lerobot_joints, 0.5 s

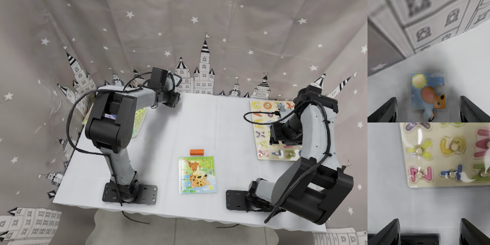R joints -21 75 62 -76 0 -22, 190 -305 135, 0 0 -100, 0 -100 0, 54. L joints -13 105 58 -7 10 12, 427 105 48, 54 -30 -79, -47 -88 1, 55. Camera -120 20 827, 47 3 -88, 6 -100 0
{"right_j1.pos": -21.5, "right_j2.pos": 75.4, "right_j3.pos": 61.6, "right_j4.pos": -76.5, "right_j5.pos": 0.3, "right_j6.pos": -21.6, "right_grip.pos": 55, "left_j1.pos": -12.7, "left_j2.pos": 104.8, "left_j3.pos": 58.4, "left_j4.pos": -6.6, "left_j5.pos": 10.2, "left_j6.pos": 12.1, "left_grip.pos": 56}

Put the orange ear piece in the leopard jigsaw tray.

{"right_j1.pos": -21.5, "right_j2.pos": 75.4, "right_j3.pos": 61.6, "right_j4.pos": -76.5, "right_j5.pos": 0.3, "right_j6.pos": -21.6, "right_grip.pos": 56, "left_j1.pos": -12.9, "left_j2.pos": 106.2, "left_j3.pos": 57.3, "left_j4.pos": -5.9, "left_j5.pos": 8.2, "left_j6.pos": 11.5, "left_grip.pos": 56}
